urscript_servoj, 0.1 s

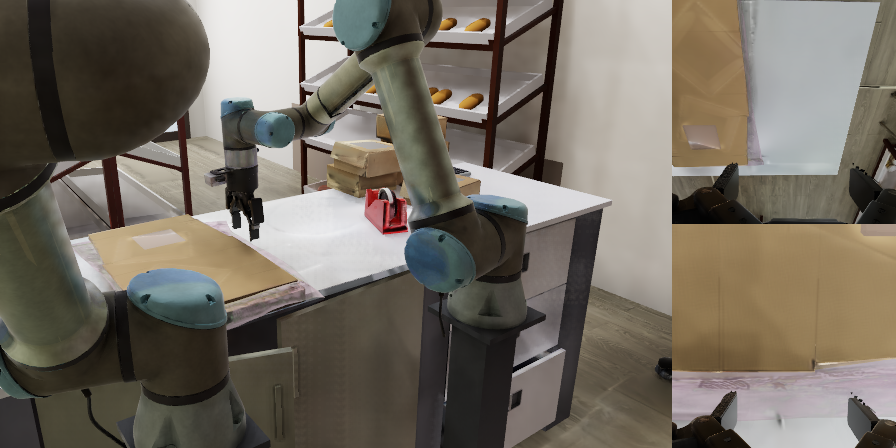R joints 101 -66 102 -127 -90 101, 551 -65 48, -1 0 -100, 100 0 -1, 88. L joints 72 -126 112 -103 -81 -14, 375 368 415, 47 2 -88, 1 100 2, 87. Camera -663 529 550, 77 -55 -34, -58 -81 0
servoj([1.7587, -1.1439, 1.7867, -2.2100, -1.5740, 1.7667]) # right
rq_move(0) # right
servoj([1.2591, -2.2076, 1.9565, -1.7994, -1.4207, -0.2484]) # left
rq_move(0) # left

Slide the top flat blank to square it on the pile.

servoj([1.7629, -1.1590, 1.8204, -2.2266, -1.5741, 1.7691]) # right
rq_move(1) # right
